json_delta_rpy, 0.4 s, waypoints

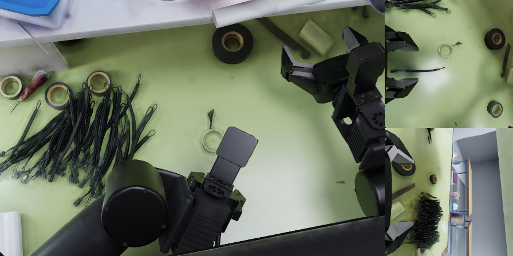R 460 -227 135, 95 15 -28, 15 -99 -2, 107. L 233 -21 78, 28 -21 -94, -60 -80 0, 58. Camera 158 34 905, 22 -4 -97, -17 -98 0

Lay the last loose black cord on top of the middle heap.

{"left": {"position": {"x": -7.5, "y": -12.5, "z": -0.7}, "grip": 0.56}}
